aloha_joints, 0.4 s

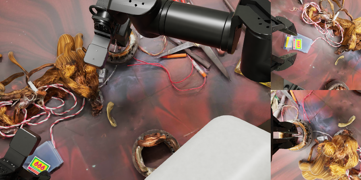R joints -61 -11 78 -55 30 0 76, 506 -45 43, 0 0 -100, 71 71 -1, 8. L joints 18 35 -7 -133 -51 63 -87, 288 285 85, 14 -21 -97, -84 -54 0, 57. Camera 159 63 1154, 18 -9 -98, -43 -90 0
[0.313, 0.610, -0.116, -2.320, -0.894, 1.092, -1.510, 0.62, -1.065, -0.189, 1.362, -0.965, 0.519, -0.006, 1.326, 0.09]

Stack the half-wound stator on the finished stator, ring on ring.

[0.313, 0.610, -0.116, -2.320, -0.894, 1.092, -1.510, 0.63, -1.085, -0.350, 1.307, -1.331, 0.494, 0.096, 1.487, 0.52]
